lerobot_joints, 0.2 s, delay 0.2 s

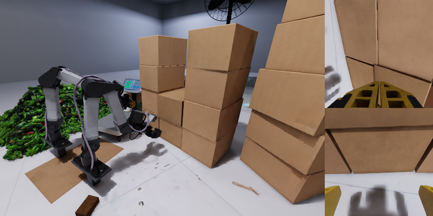R joints -19 101 24 52 -4 -2, 383 -300 164, 88 -22 -42, -25 -97 -1, 93. L joints -44 99 69 -5 -26 -106, 401 -102 292, 83 -20 -51, 50 -13 86, 0. Camera -238 -755 615, 78 50 -36, 54 -84 0
{"right_j1.pos": -18.8, "right_j2.pos": 100.8, "right_j3.pos": 23.5, "right_j4.pos": 52.2, "right_j5.pos": -3.6, "right_j6.pos": -1.9, "right_grip.pos": 99, "left_j1.pos": -44.1, "left_j2.pos": 99.5, "left_j3.pos": 68.8, "left_j4.pos": -4.7, "left_j5.pos": -25.5, "left_j6.pos": -106.4, "left_grip.pos": 0}

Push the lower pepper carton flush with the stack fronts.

{"done": true}
